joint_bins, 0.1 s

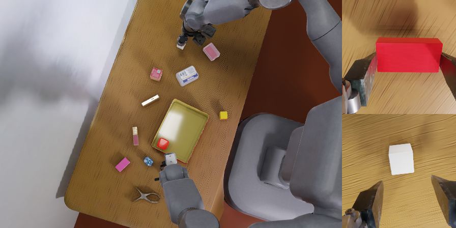R joints -133 -60 42 72 -18 26 -9, 572 -372 84, 19 -3 -98, 18 98 0, 50. L joints -44 -72 129 -93 -99 24 6, 421 208 32, 0 0 -100, -88 -48 0, 59. Camera 445 180 1448, 5 -16 -99, -95 -31 0

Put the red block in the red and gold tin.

128 128 128 128 128 128 128 144 122 125 128 125 136 128 135 141
